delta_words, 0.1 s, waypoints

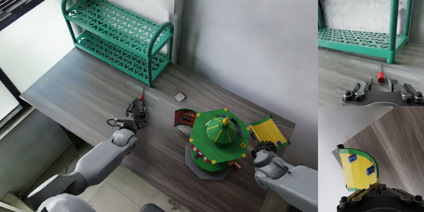R 430 1004 428, 28 71 65, -76 58 -30, 4. L -92 1062 674, 15 33 93, 99 0 -16, 35. Camera 1073, 0 86 52, 100 0 0

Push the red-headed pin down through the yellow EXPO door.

R down 1 tipaway 0 close 4 L right 2 down 2 away 10 tipaway 0 close 1
